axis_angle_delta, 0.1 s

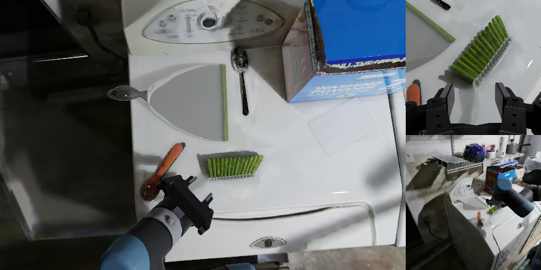R 376 77 123, 38 -41 -83, -77 -64 -3, 43. Camera 378 64 928, 15 0 -99, -6 -100 0

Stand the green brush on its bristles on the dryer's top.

position: -0.1 0.2 -1.0; rotation: -0.83 -0.39 -0.40 1.0
